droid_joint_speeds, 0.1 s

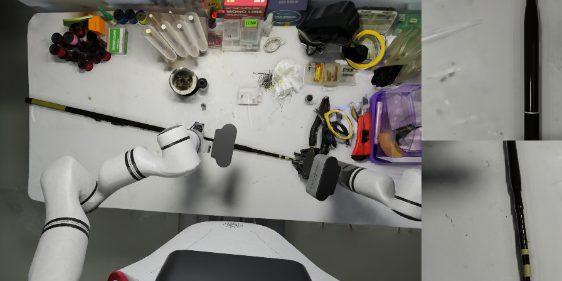R joints 32 65 -177 -103 48 11 -7, 178 -178 22, 8 45 -89, 98 -18 0, 19. L joints -34 -113 132 92 144 92 -144, 226 110 21, 0 0 -100, -98 17 0, 33. Camera 275 10 857, -7 8 -99, 4 -100 -8

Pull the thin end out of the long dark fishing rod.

[0.02, 0.06, -0.01, 0.06, 0.13, 0.01, -0.18, 0.83, 0.01, -0.01, 0.00, -0.02, 0.00, -0.03, 0.02, 0.66]
